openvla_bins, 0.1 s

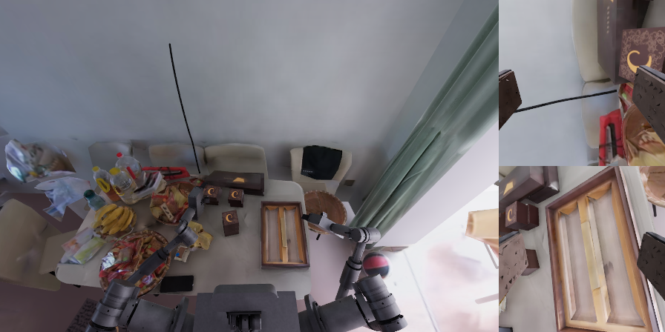R 307 273 1150, -36 3 93, 82 49 30, 78. L -245 135 1269, 20 -47 86, -6 87 49, 78. Camera 1303, -1 -66 -75

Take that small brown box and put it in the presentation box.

128 128 128 128 128 128 255 129 128 128 128 128 128 255
